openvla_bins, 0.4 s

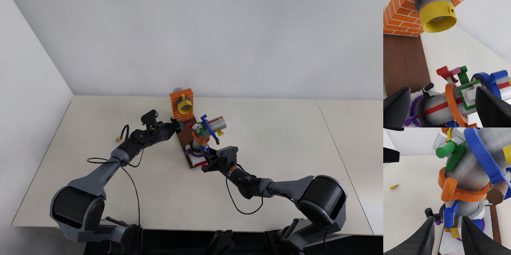R 69 103 876, -57 -44 69, 82 -23 53, 27. L -64 0 868, 50 -21 84, 74 -39 -54, 65. Camera 929, 0 -57 -82

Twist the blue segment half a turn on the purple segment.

128 128 128 128 128 128 67 128 95 147 110 141 117 183
